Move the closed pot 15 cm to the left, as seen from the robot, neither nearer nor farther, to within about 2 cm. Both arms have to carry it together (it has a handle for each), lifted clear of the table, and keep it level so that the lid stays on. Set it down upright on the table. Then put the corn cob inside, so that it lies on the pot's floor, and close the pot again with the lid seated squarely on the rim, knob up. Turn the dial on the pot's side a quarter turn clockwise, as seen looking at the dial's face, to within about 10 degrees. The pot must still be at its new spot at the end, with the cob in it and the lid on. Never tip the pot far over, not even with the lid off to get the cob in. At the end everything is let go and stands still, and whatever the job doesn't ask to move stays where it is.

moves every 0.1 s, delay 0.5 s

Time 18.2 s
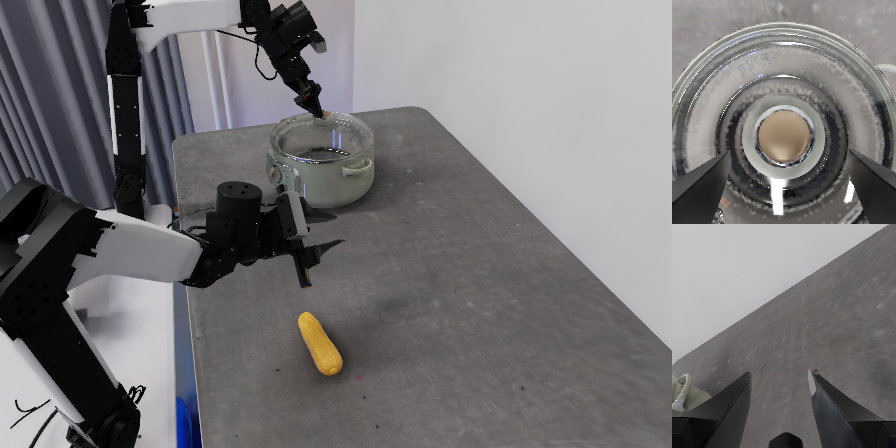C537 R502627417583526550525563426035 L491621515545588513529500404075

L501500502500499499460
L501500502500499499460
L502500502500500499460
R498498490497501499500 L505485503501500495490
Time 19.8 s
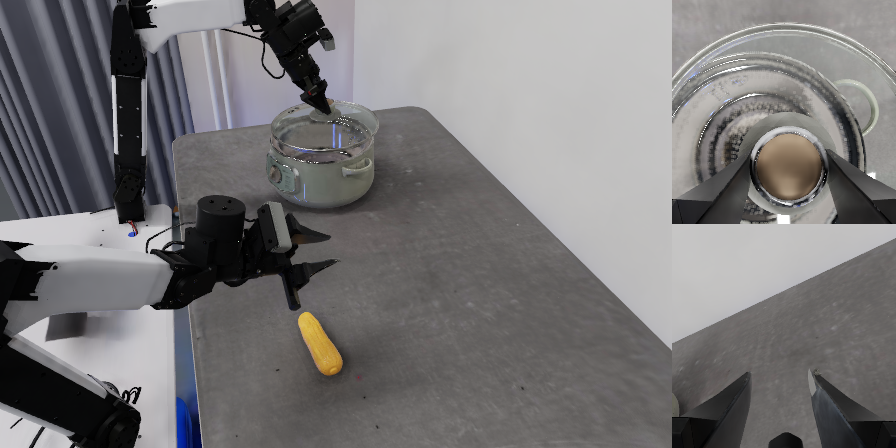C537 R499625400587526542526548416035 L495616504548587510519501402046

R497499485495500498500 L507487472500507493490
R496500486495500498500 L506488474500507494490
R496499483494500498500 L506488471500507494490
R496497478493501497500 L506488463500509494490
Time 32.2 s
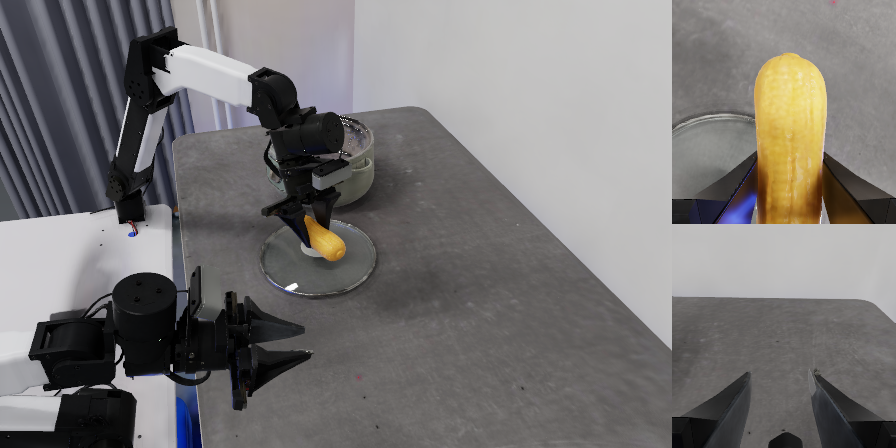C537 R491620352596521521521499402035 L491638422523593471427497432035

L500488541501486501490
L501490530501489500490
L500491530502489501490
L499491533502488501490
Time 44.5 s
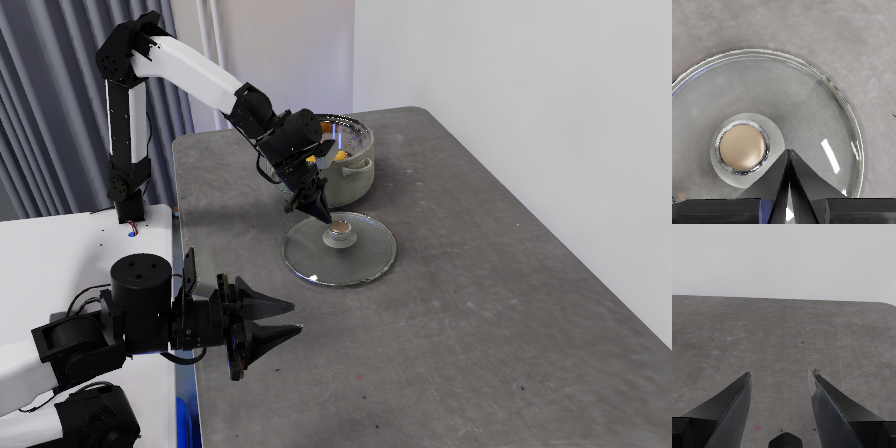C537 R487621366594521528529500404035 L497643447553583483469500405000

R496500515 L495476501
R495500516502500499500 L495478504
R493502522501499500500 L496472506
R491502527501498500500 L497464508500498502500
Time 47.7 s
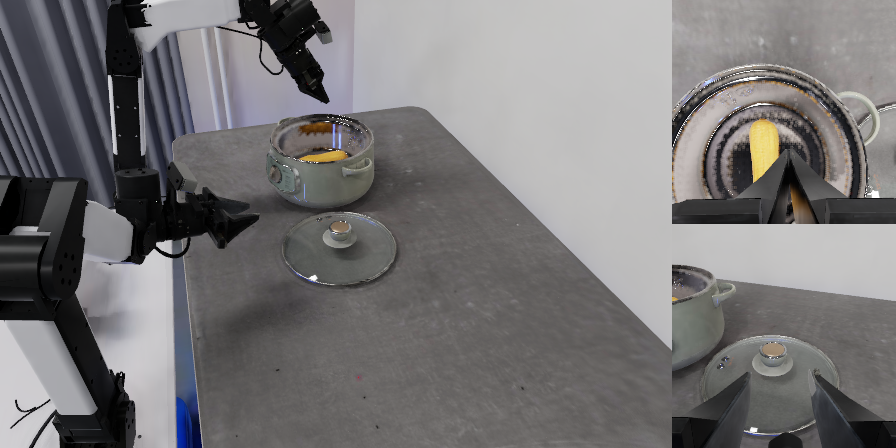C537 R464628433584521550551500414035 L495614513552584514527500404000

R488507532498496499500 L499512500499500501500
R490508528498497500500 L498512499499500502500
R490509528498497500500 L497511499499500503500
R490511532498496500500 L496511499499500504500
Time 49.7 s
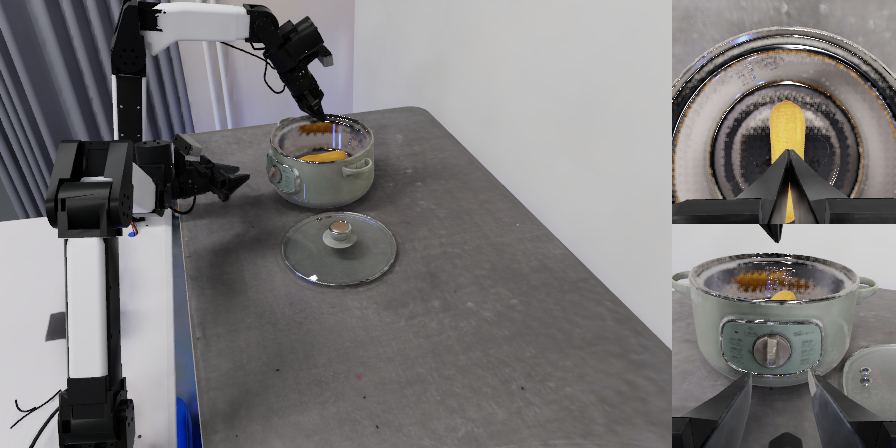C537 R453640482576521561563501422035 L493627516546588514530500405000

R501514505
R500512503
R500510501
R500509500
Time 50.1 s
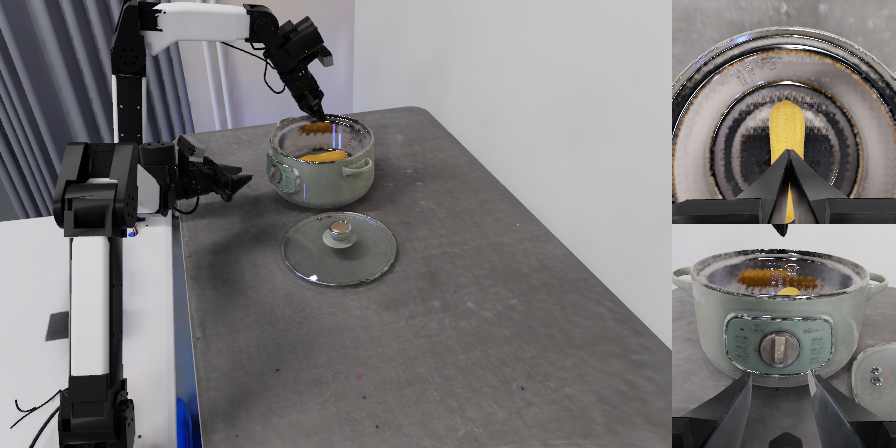C537 R453642484576521561563501422035 L493627516546588514530500405000

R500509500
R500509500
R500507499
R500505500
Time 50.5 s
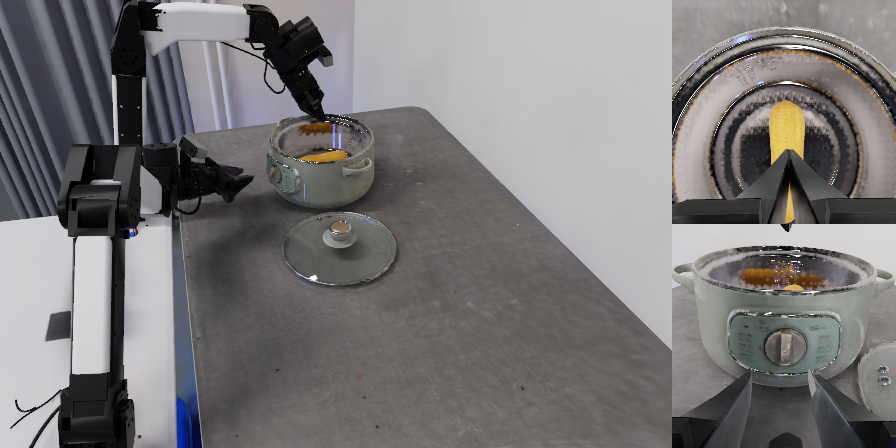C537 R454643486576521561563501422035 L493627516546588514530500405000

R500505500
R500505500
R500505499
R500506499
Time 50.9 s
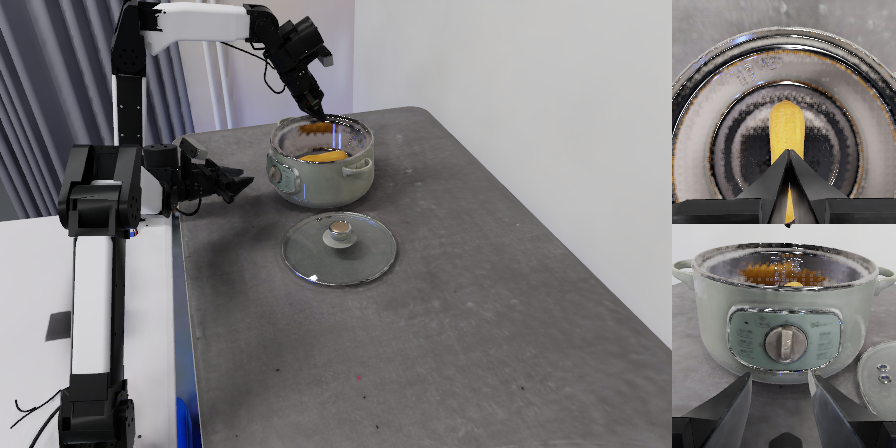C537 R453644486576521561563501422035 L493627516546588514530500405000

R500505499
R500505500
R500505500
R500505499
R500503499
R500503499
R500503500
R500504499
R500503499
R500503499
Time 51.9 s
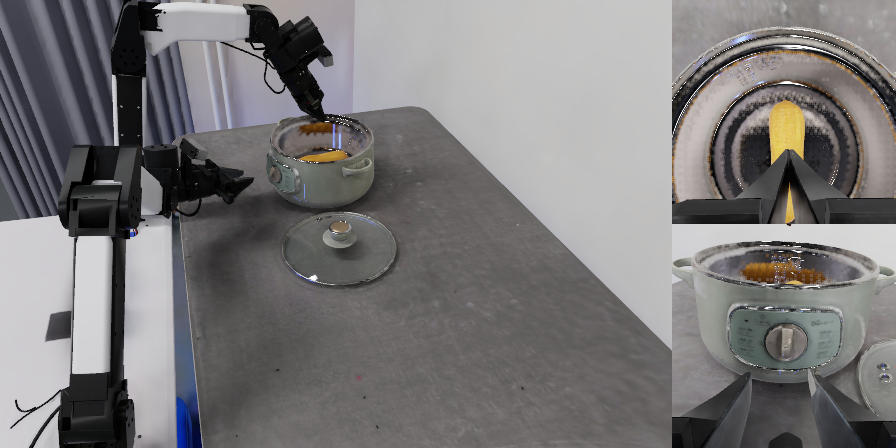C537 R453645486576521561563500422035 L493627516546588514530500405000

R500503500
R500503500
R500503499
R500503499
R500503500 L501500485500503500540
R500503500 L502500470500507500540
R500503499 L501499471500507500540
R500503499 L501497472501507499540
R500503500 L501497468501508499532
R500503499 L502497472501507499517
R500503499 L502497472500507499500
R500503499 L502498468500508499500
R500504500 L501498473500507499500
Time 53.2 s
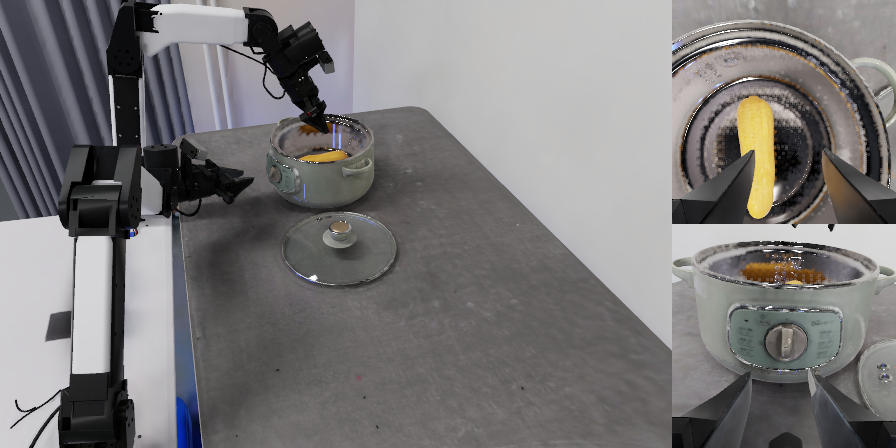C537 R453645486576521561563500422035 L493628506546588510521500402058

R500503500 L501498472501507499500
R500503499 L502497468501508499500
R500503499 L502497472500507499500
R500503500 L502499473500506499500
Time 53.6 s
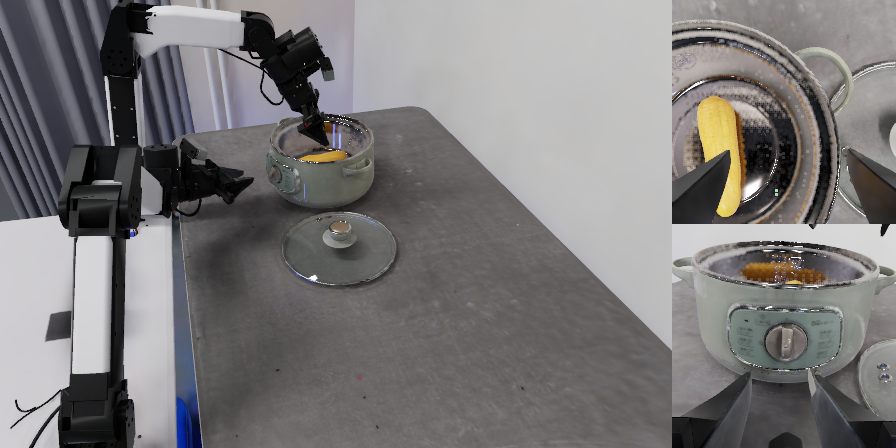C537 R453645486576521561563500422035 L494627494547588504510500400074

R500503500 L502502468500507499500
R500503500 L502503472500507499500
R500503500 L503509474501506500500
R500503500 L503514472501507500500
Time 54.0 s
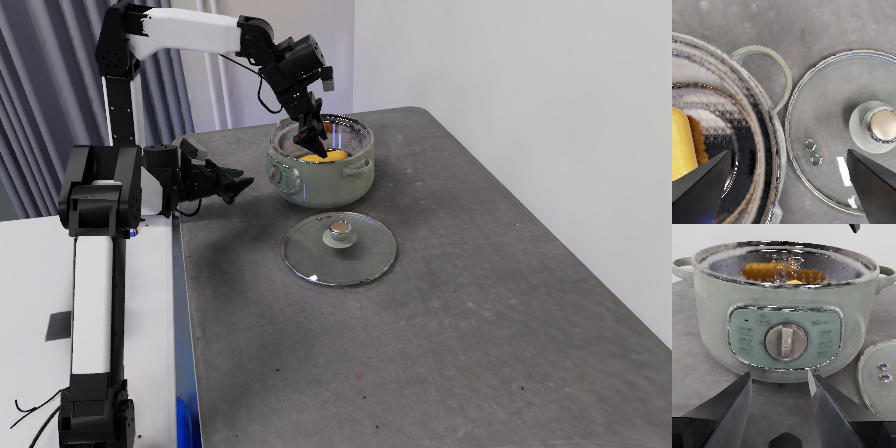C537 R453645486576521561563500422035 L494627482547588499499500400074

L502513475500506499500
L502517481500504499500
L503519483500503499500
L503521483500504499500
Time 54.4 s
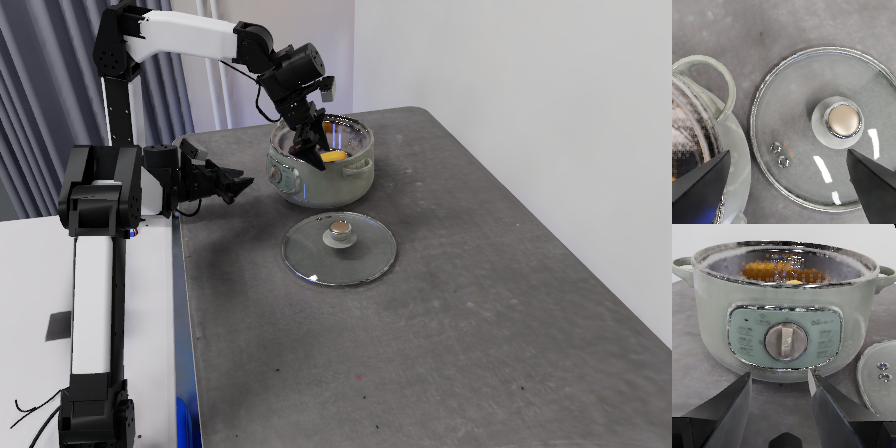C537 R453645486576522561563500422035 L495628472547588495490500401074

L503512491
L503509493
L503509493500501498500
L502511492
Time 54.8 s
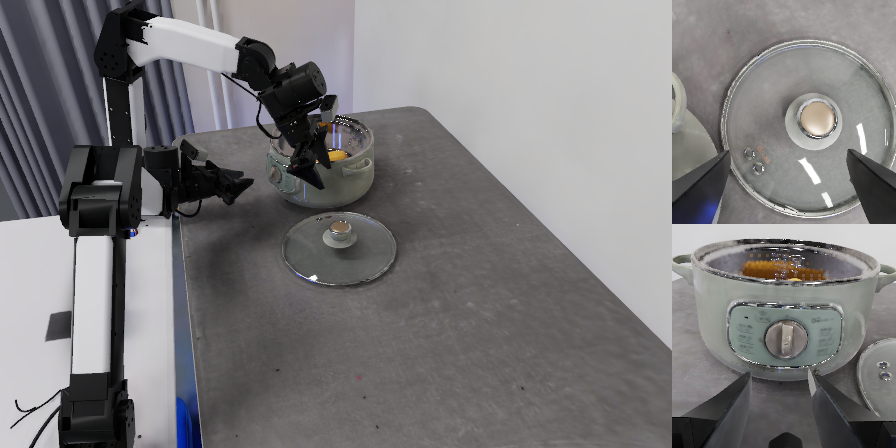C537 R453646486576522561563500422035 L495635463546589491482500402074

L502509494500501499500
L502507495
L502507496501501499500
L501507496
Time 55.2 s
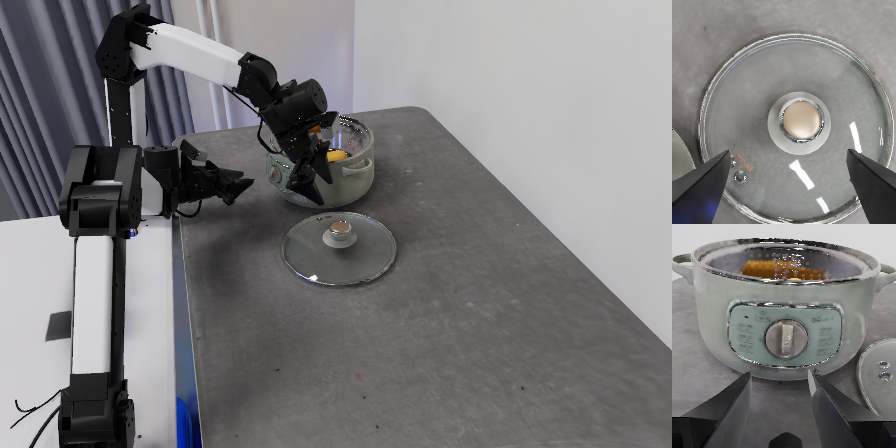C537 R453646486576522561563500422035 L495640459546588490479500402074

L501507496
L502506497500500499500
L502503498
hold
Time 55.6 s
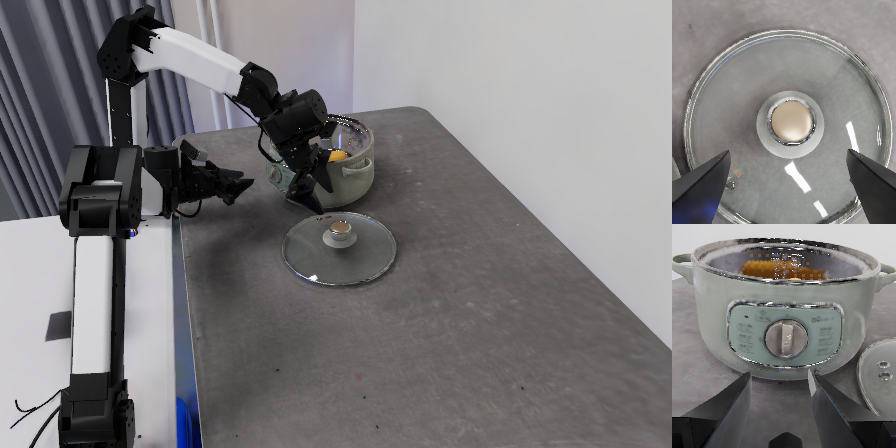C537 R453646486576522561563499422035 L495643457546588489477500403074

hold
hold
L506509499
L511518498
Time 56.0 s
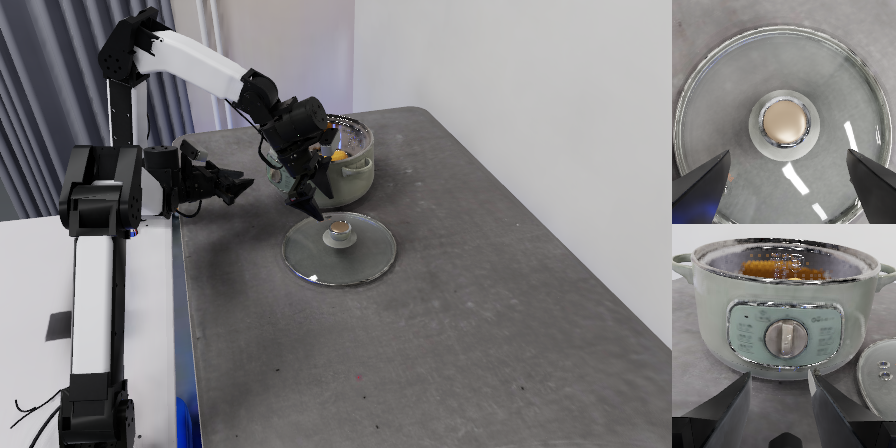C537 R453646486576522561563499422035 L495646456546588489476500403074

L513523498
L514522499
L515521499
L515521499
L510512500500499500460
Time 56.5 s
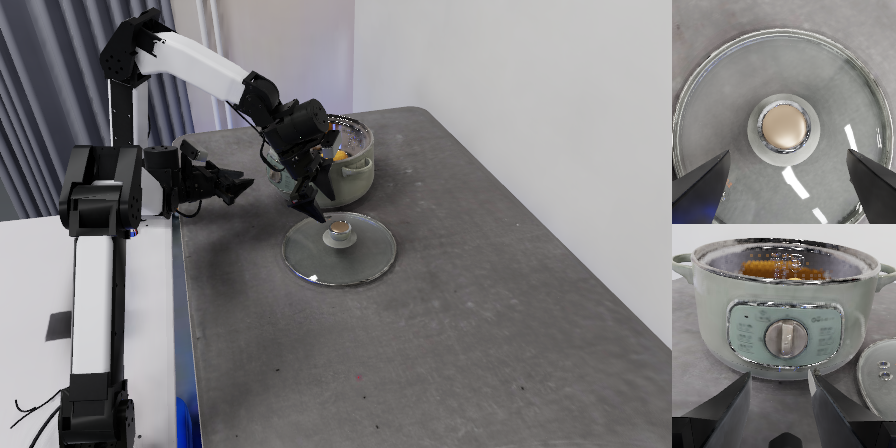C537 R453646486576522561563499422035 L497649456546588489476500403074

L506502501500499499460
L503498501500499499460
L501499501500500499460
L501499501500500499460
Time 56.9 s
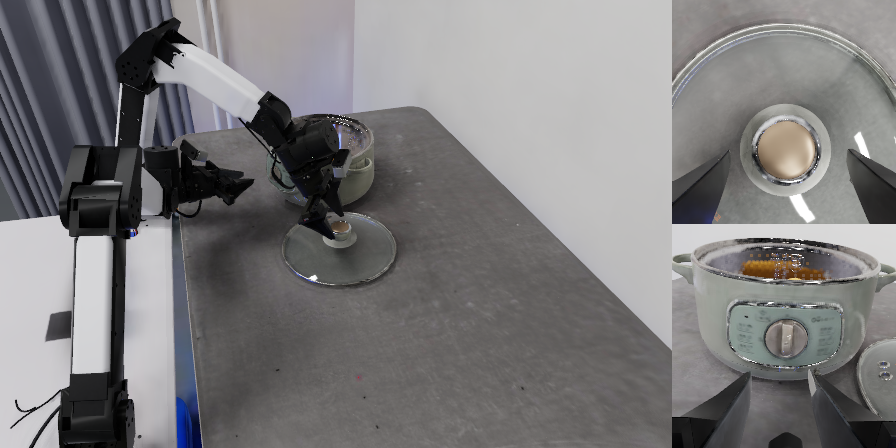C537 R453646486576522561563499422035 L502658455546588489477500403074

L502499501500500499460
L510476496499499494490
L518454491497499489490
L518434485497500490490
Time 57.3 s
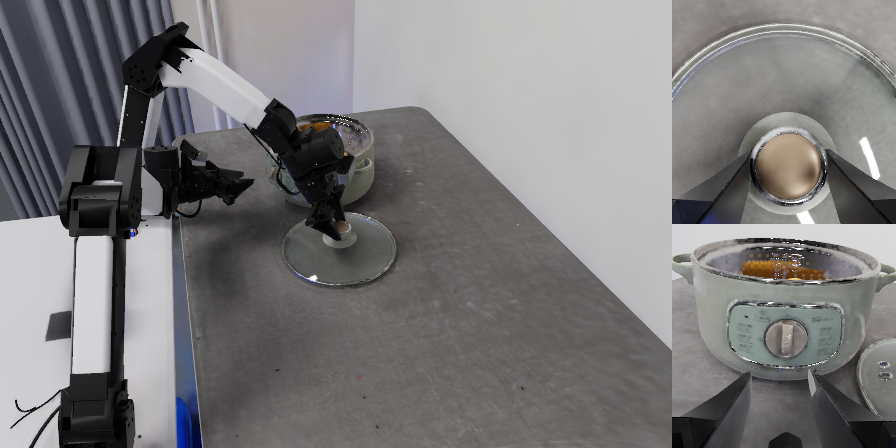C537 R453646486576522561563499422035 L503659455546588489477500403046

L516421482497500490490
L508422488498499493490
L501428496499499497490
L498431505500498498490
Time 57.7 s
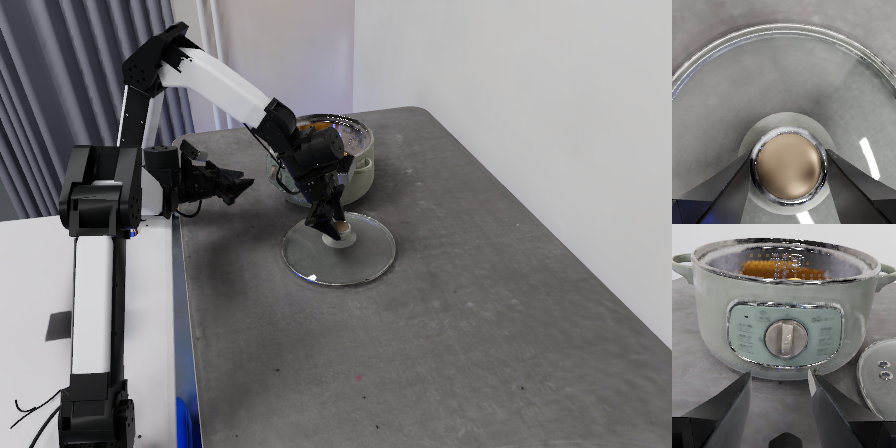C537 R453646486576522561563499422035 L503657454546588489476500403046

L499431509500497497490
L498453523500494497490
L496473535501492498490
L495482541501490498490
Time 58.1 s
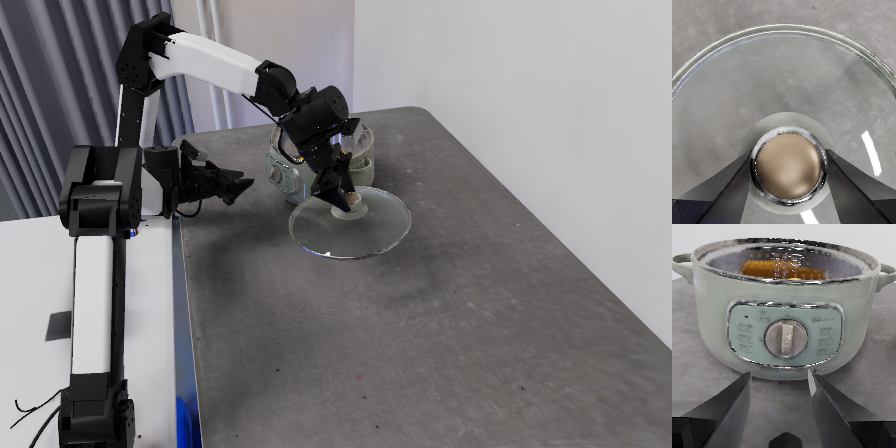C537 R453646486576522561563499422035 L506631449550585487476499403046

L496482540500490496490
L497483539500491494490
L498486538499491494490
L501486525499494494490
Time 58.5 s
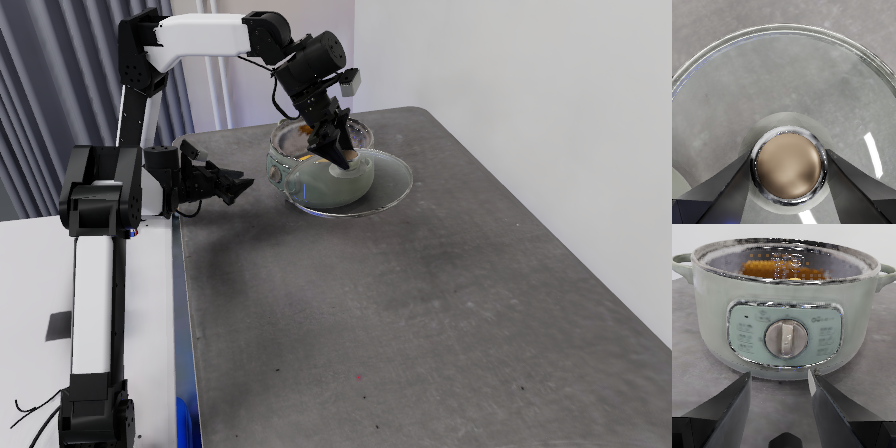C537 R453646486576522561563499422035 L505616455550586489480499402046

L502485525499494493490
L501485529499493493490
L499486538500491494490
L502485529501493493490
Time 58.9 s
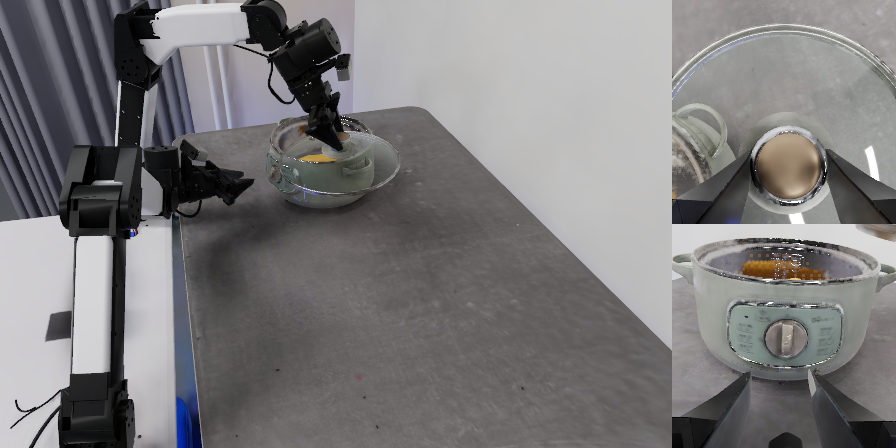C537 R453646486576522561563499422035 L502616471549587497494501400046

L502486527501494493490
L501486530500494493490
L499485538500492494490
L501485529502493494490
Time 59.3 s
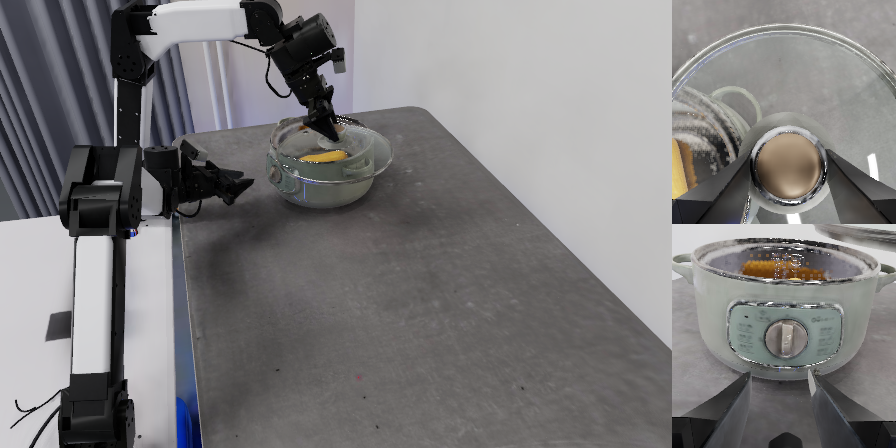C537 R453646486576522561563499422035 L500616482548587500503499400046

L501486527502494494490
L500486529501494494490
L498486539501492494490
L500486530502494494490
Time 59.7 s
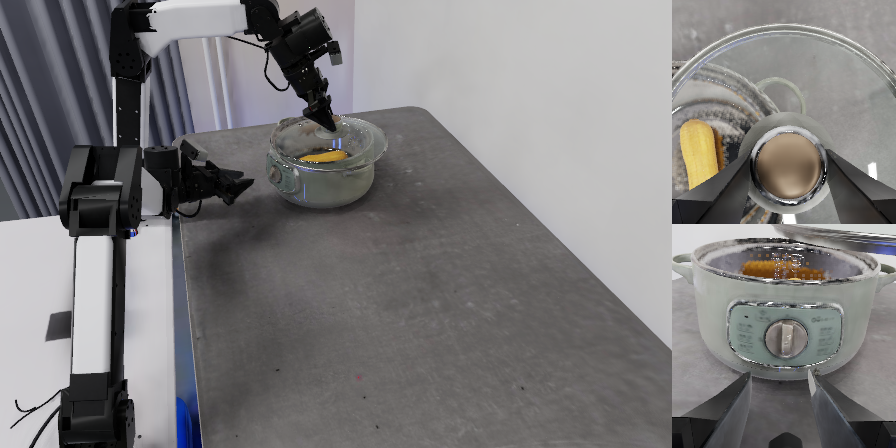C537 R453646486576522561563499422035 L498616493548587505512499401046

L501493526502495494490
L502499525501495494490
L502500528502494494490
L504499521503496493490
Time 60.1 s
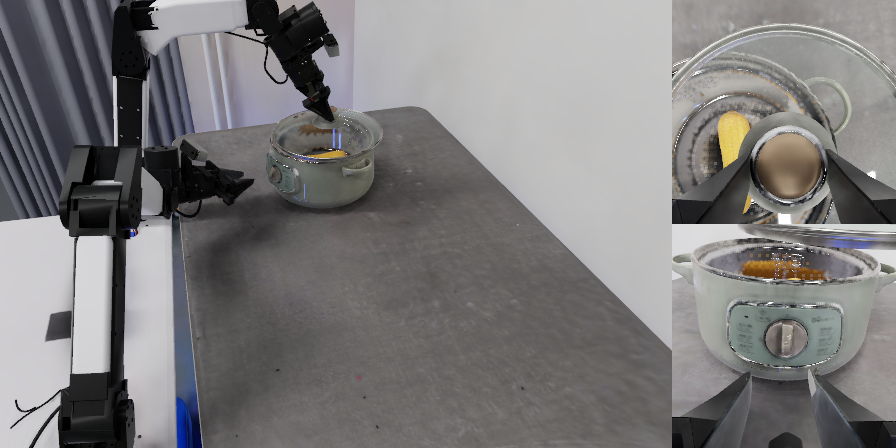C537 R453646486576522561563499422035 L496617505547588510521499402046

L507500510503499493490
L507500501502501494490
L506497500501501495490
L505494501502501495490
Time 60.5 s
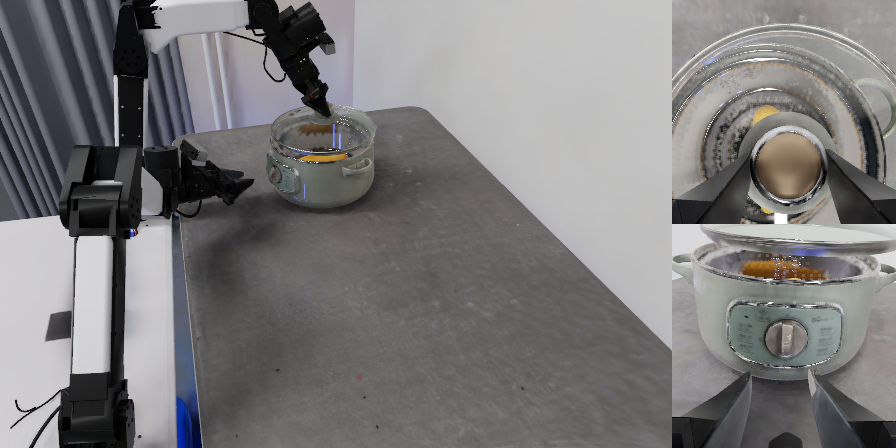C537 R453646486576522561563499422035 L494621514546588513529499404046

L505492502502500495490
L504495502501500497490
L502497501
L501500501500500499490
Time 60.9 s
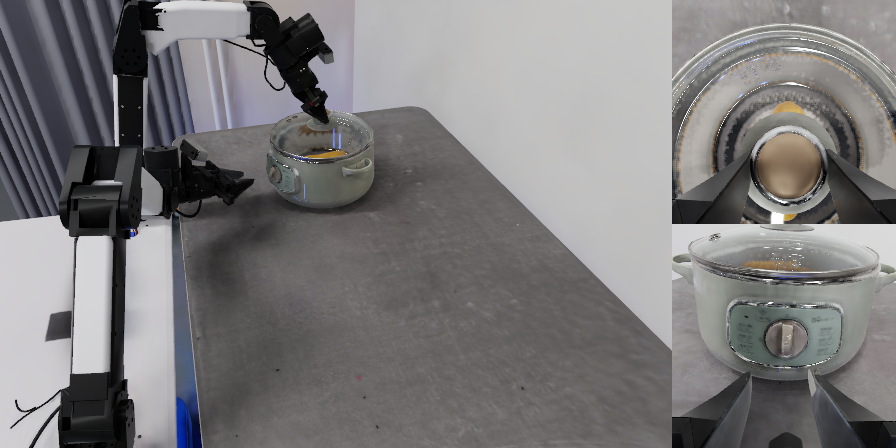C537 R453646486576522561563499422035 L493626516545588514531500405046

L500502500
L500503500500500501490
L500503500
L499503500
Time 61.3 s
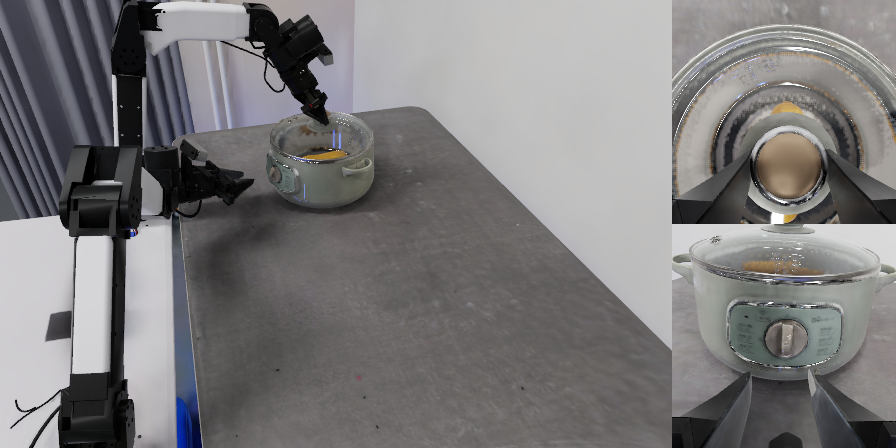C537 R453646486576522561563499422035 L493626516546588515530500405046

L500503500
L500503500
L500502500
L499503500
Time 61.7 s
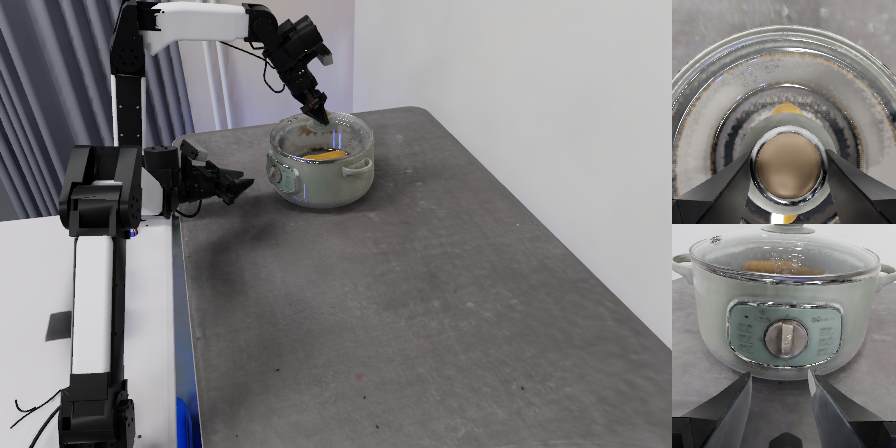C537 R453646486576522561563499422035 L493626516546587515530500405046

L499503500
L500503500
L500502500
L500503500
L500503500
L500502500
L500503500
R508502505 L499503500
R517504510 L500503500
R522506513 L500503500
R522506514 L500503500
R519507514 L500502500
R519507514499498499500 L500503500
R512505509499499499464 L500503500499500501530
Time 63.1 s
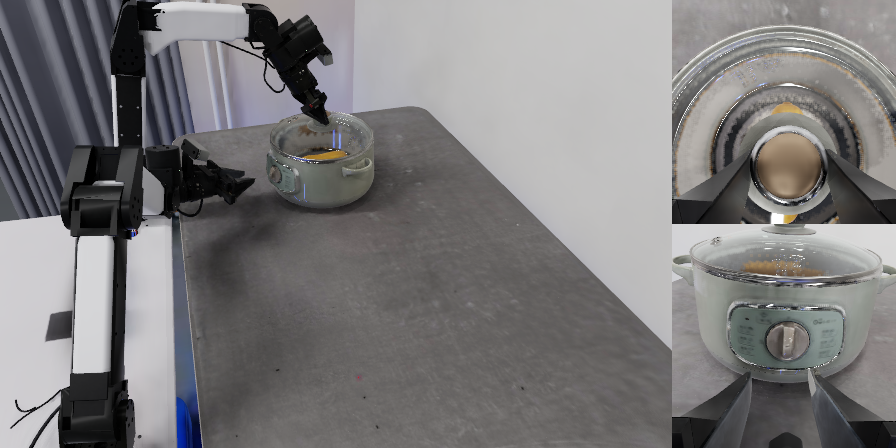C537 R456646488576522561563500422035 L493626516546588515530500405046

R504502504500499500464 L500502500500500500530
R499500500500500500478 L499502500500500500526
R500500500500500500485 L500499500500500500507
R500500500500500500485 L500497501
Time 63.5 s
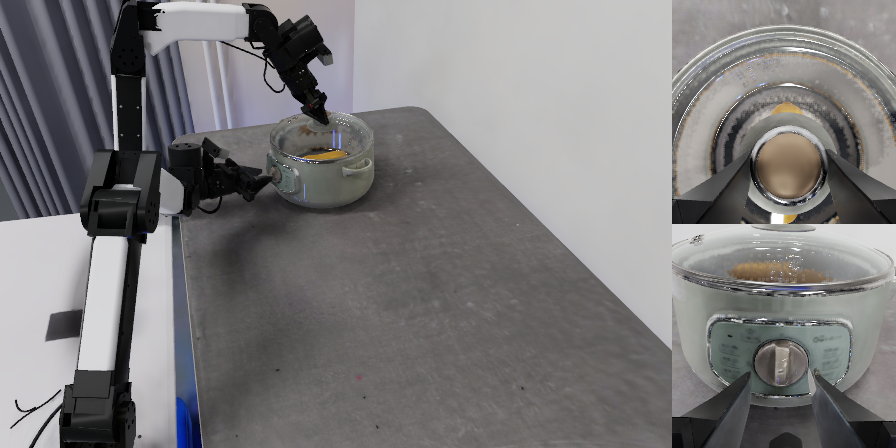C537 R465648493576522561563499422035 L493626516546588515530500405046

R500500499500500500485 L500497500
R500500500
R500500500509503508490 L496491499
R500500499518505515490 L493485498
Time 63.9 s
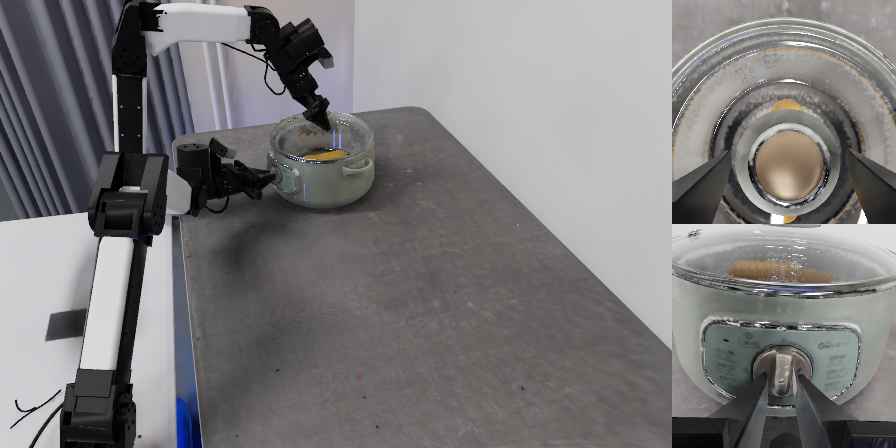C537 R466649494576522562563499423015 L493628516545588514530500405074

R500500499533509527490 L490480497
R501500499543512535490 L489479497
R501501499549514540490 L489480497
R501500499550514541490 L489480497
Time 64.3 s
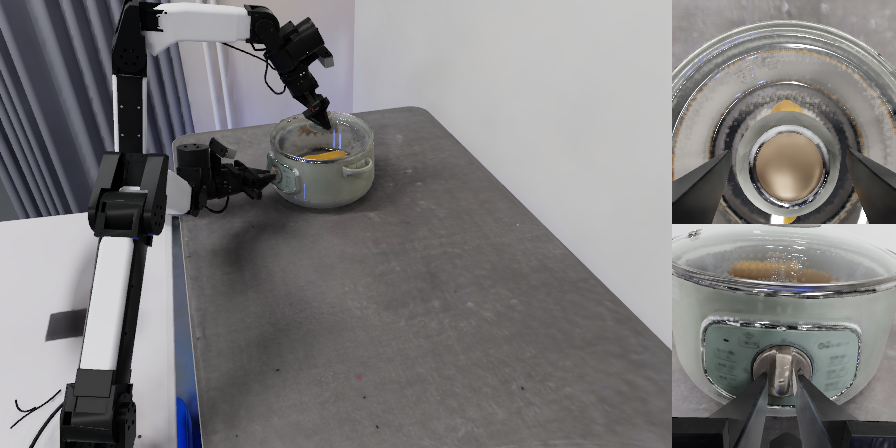C537 R466649494576522562563502422015 L493627516545588514530500405074

R501501499549514540490 L489480497
R501501498547513539490 L489480497
R502501498538511532490 L492487498
R502501499530509525490 L495493499
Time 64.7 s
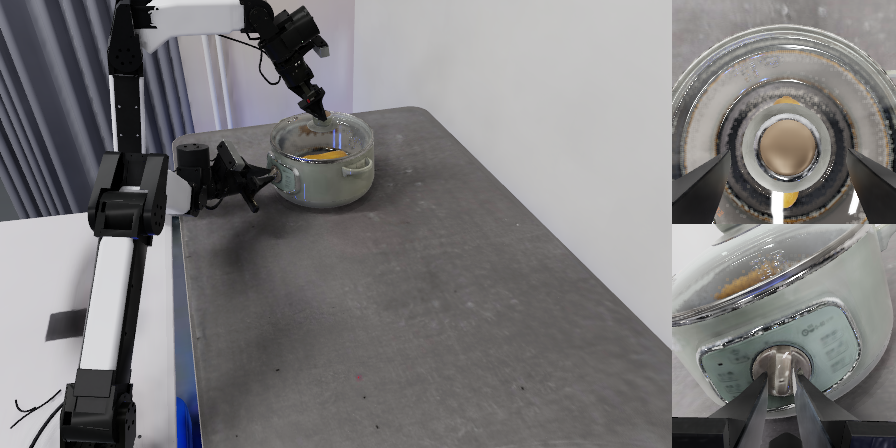C537 R465649494575522562541558430015 L490620515545588515530500405074

R502501499517505514520 L497497500
R502501499507503506520 L498497500
R501501499502501502517 L498497500
L498497500
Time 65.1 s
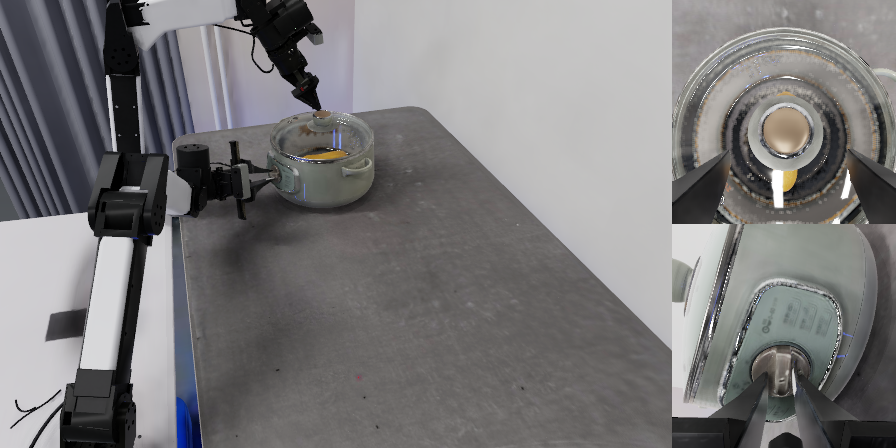C537 R465649494575521562495596473014 L488614514545588515530500405074

R500502499 L499498500
R500502499 L499498499
R500502499 L499498499
R494495494 L499498500
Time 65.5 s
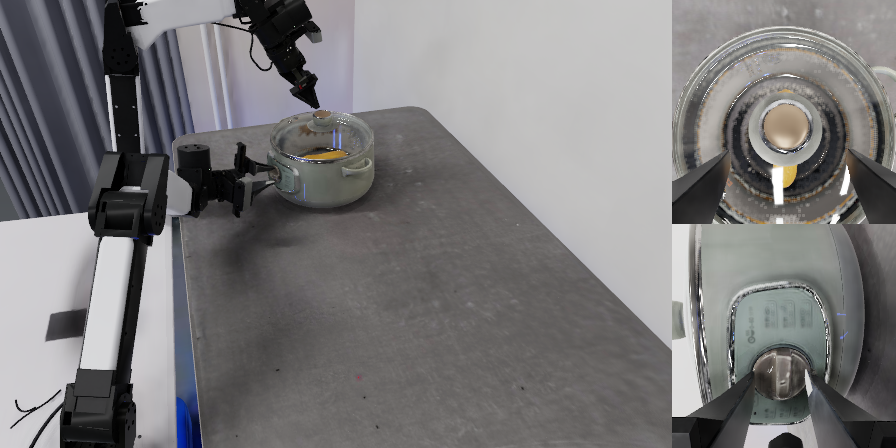C537 R466648494576521562482598488033 L487614514545588515530500405074

R489489490 L499498500
R491488492 L499498500
R490488492 L499498500
R491491491 L499498500
R492488490
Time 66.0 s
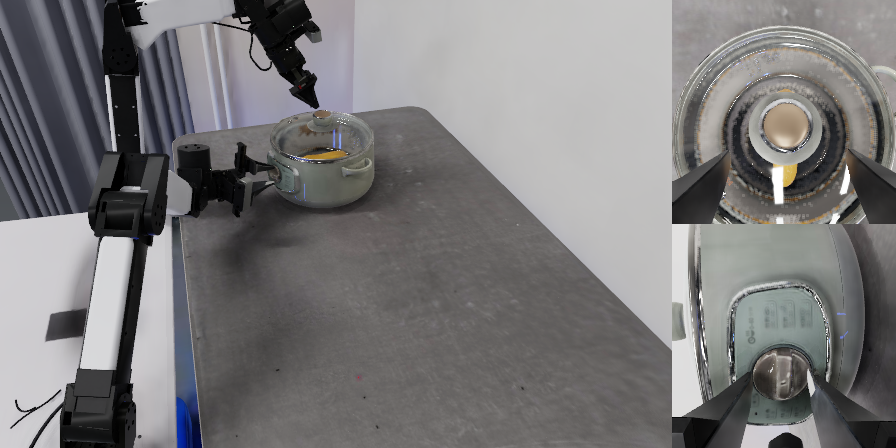C537 R466649493575522562482598488034 L487614514545588515530500405074

R494491494
R496495494
R496496494
R496494494
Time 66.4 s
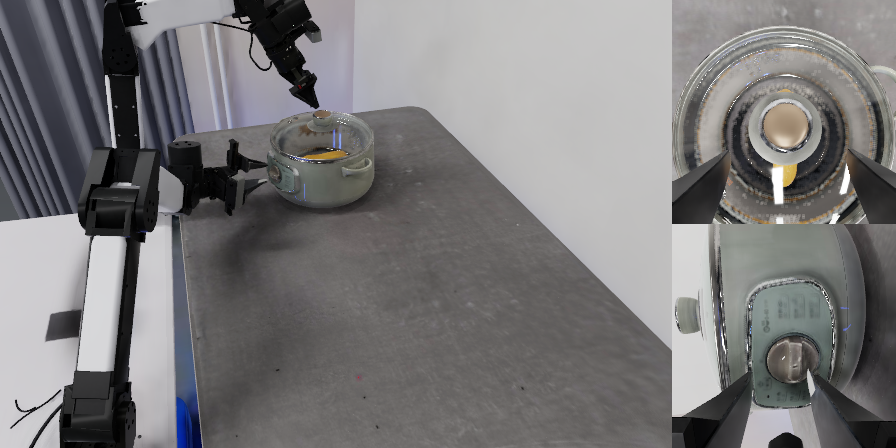C537 R462645491575522562482598488034 L487614514545588514530500405074

R495493495
R495494494
R496494494
R497495495
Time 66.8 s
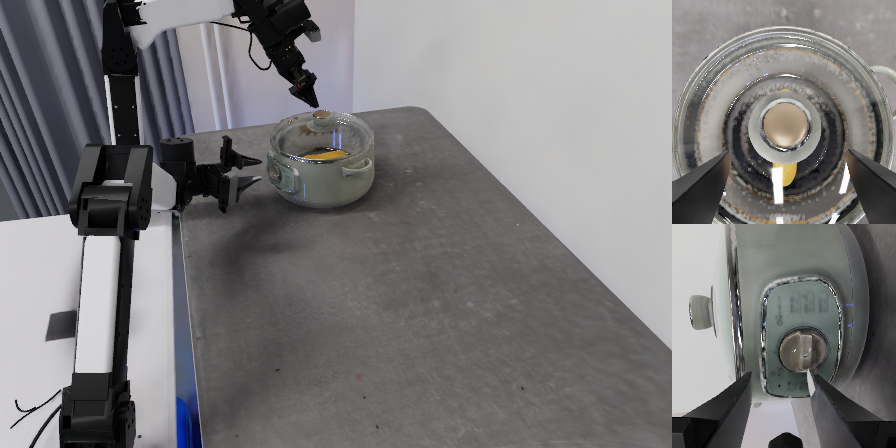C537 R460642489575522562482598488034 L487614514545588514530500405074

R498497497
R499499498
R500499498
R500499498
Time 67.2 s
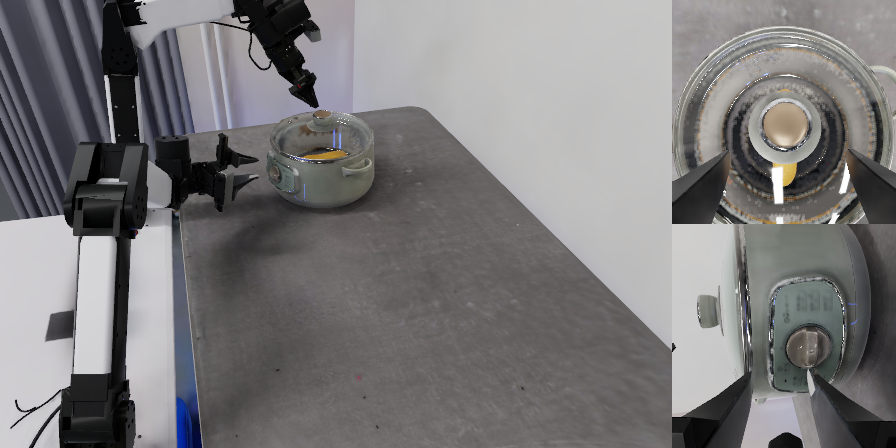C537 R458640488575521562482598488034 L487614514545588514530500405074

R500499498
R500499498
R500499498
hold
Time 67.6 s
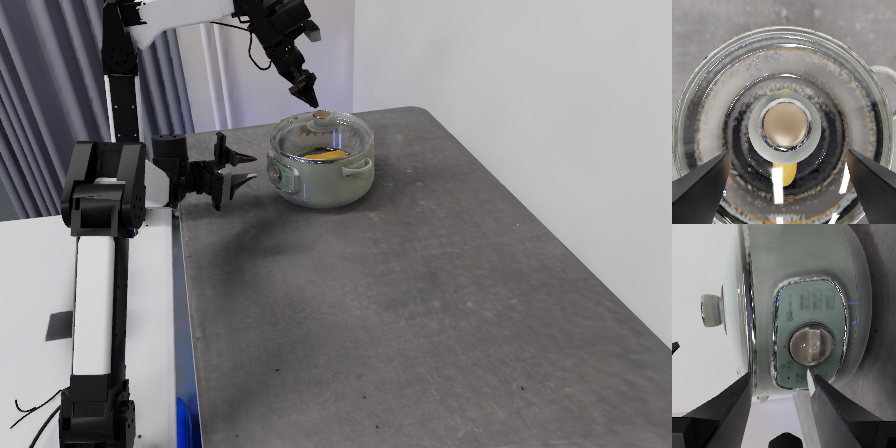C537 R458639487575522562482598488034 L487614514545588514530500405074

hold
hold
hold
hold
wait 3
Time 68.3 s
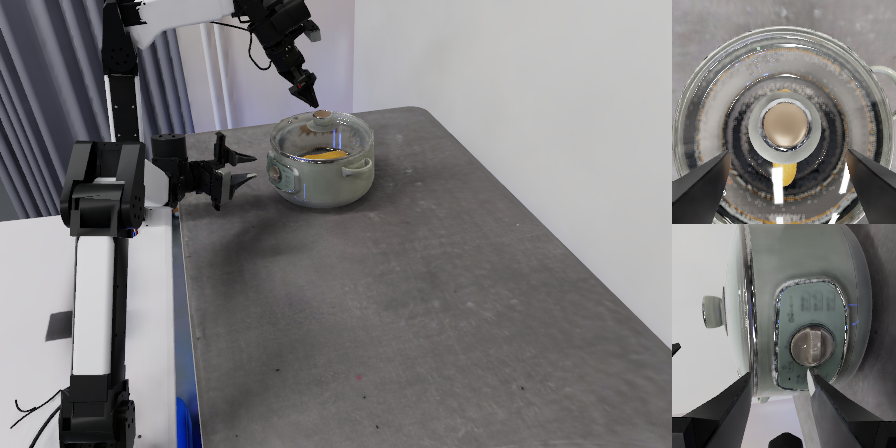C537 R458639487576522562482598488034 L487614514545588514530500405074

hold
hold
hold
hold
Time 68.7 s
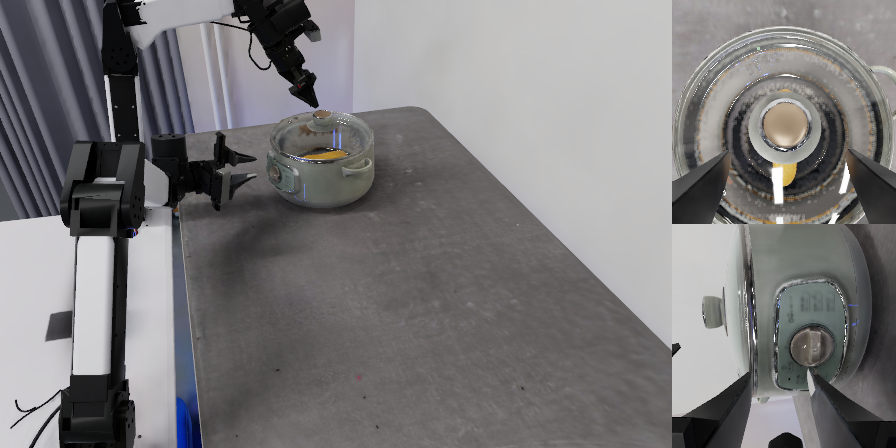C537 R458639487576522562482598488034 L487614514545588514530500405074

hold
hold
hold
hold
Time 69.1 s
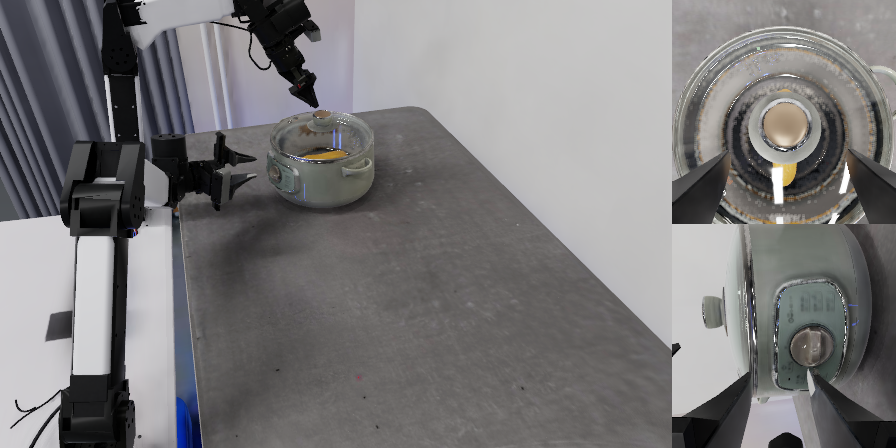C537 R458639487576522562482598488034 L487614514545588514530500405074

done
